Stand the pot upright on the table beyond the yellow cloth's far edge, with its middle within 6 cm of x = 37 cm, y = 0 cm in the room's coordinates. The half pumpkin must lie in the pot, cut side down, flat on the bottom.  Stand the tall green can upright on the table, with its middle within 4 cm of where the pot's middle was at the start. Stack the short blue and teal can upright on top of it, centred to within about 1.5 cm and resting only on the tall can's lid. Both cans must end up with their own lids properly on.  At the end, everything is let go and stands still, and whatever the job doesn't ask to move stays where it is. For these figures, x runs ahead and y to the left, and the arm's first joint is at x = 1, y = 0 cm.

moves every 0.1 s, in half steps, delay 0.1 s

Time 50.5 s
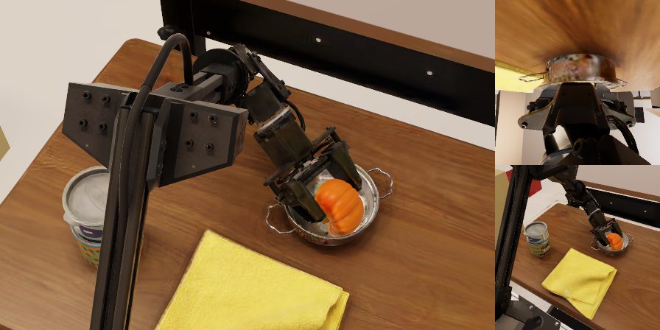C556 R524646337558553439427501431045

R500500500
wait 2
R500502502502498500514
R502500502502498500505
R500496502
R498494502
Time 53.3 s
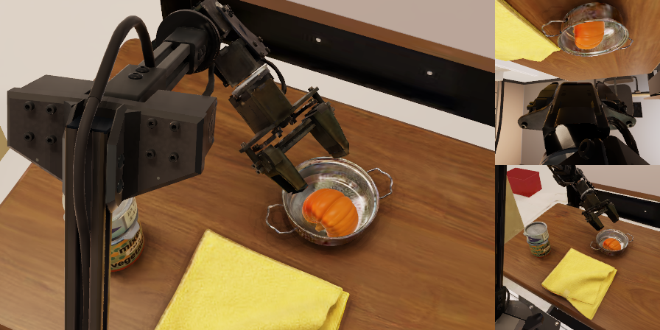C556 R518629336560553440428503430048

hold
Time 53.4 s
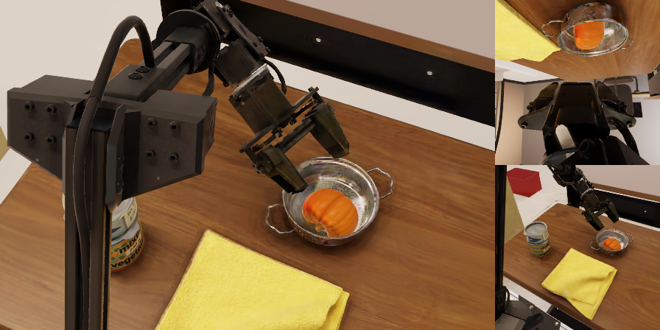C556 R518629336560553440428503430048

done
